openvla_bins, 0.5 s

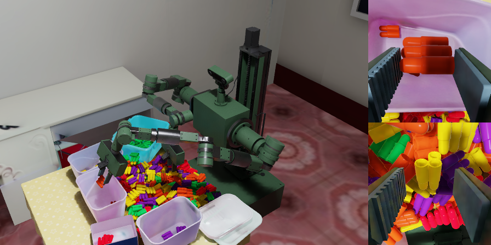R -59 213 1807, -5 78 63, -48 -57 67, 40. L -348 238 1609, -40 78 47, -61 -62 50, 43. Base. Camera 1306, 0 -83 -56

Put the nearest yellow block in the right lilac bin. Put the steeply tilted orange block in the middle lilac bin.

128 140 137 130 128 130 110 128 128 128 128 128 128 85 128 128 128
